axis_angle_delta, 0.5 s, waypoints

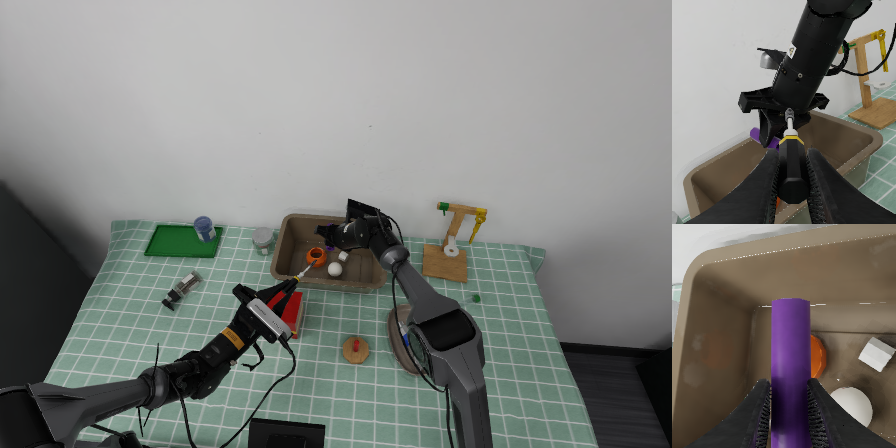R 515 -9 134, 45 41 -79, 7 -90 -43, 21. L 309 67 230, 83 -55 -5, -54 -79 -28, 14. Camera -58 -51 872, 65 4 -76, 7 -100 1

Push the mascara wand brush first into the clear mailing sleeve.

right position: 1.3 -7.9 -3.9; rotation: -0.86 -0.16 0.49 48.8; gripper: 0.0
left position: -4.3 -2.1 2.0; rotation: 0.00 -0.26 -0.97 10.9; gripper: 0.0
